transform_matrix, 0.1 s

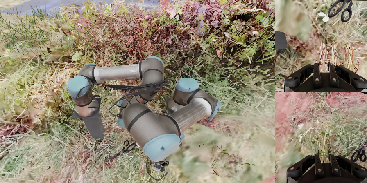R -277 -164 389, 0 0 -100, 41 91 0, 33. L 108 -56 322, 10 -4 -99, 9 100 -3, 33. Camera -554 -6 1437, 68 -3 -74, -2 -100 1
right matrix: -0.910 0.414 0.004 -0.277 0.415 0.910 0.001 -0.164 -0.003 0.003 -1.000 0.389; gripper: 0.033
left matrix: -0.991 0.092 0.097 0.108 0.088 0.995 -0.041 -0.056 -0.100 -0.033 -0.994 0.322; gripper: 0.033

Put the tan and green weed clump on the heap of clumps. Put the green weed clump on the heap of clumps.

right matrix: -0.910 0.414 0.003 -0.277 0.414 0.910 0.000 -0.164 -0.003 0.001 -1.000 0.389; gripper: 0.000
left matrix: -0.991 0.092 0.099 0.108 0.088 0.995 -0.040 -0.055 -0.102 -0.031 -0.994 0.319; gripper: 0.000
